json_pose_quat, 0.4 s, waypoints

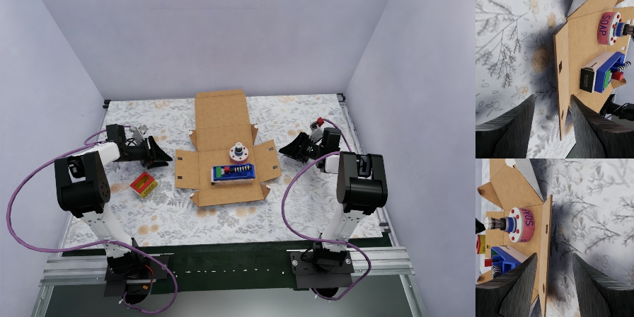R 411 -227 61, 65 64 -41, 11 -62 -78, 39. L 385 242 57, 39 -73 -56, -1 -61 80, 39. Camera -144 -28 913, 53 -1 -85, -3 -100 -1
{"right": {"position": [0.411, -0.227, 0.061], "rotation": [0.426, -0.834, 0.103, -0.336], "gripper": 0.039}, "left": {"position": [0.385, 0.242, 0.057], "rotation": [0.436, 0.878, 0.086, 0.179], "gripper": 0.039}}

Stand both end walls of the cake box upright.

{"right": {"position": [0.405, -0.196, 0.046], "rotation": [0.428, -0.846, 0.126, -0.291], "gripper": 0.040}, "left": {"position": [0.391, 0.209, 0.039], "rotation": [0.438, 0.881, 0.102, 0.150], "gripper": 0.040}}
